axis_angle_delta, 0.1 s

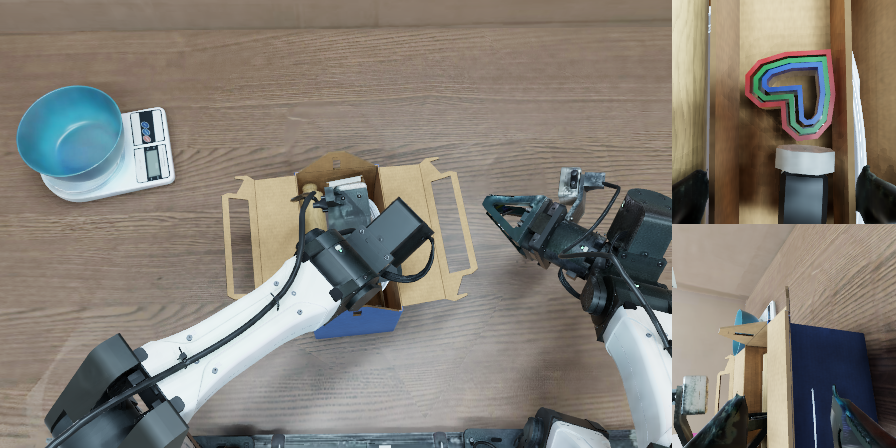R 312 -190 190, 62 73 -29, 3 -39 -92, 36. L 279 -2 127, 46 -4 -89, 11 -99 10, 64. Camera 26 22 900, 36 0 -93, -2 -100 -1

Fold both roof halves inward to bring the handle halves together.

right position: 0.0 0.0 0.0; gripper: 3.6
left position: 0.2 -0.2 1.1; rotation: -0.88 -0.48 -0.04 1.1; gripper: 6.3
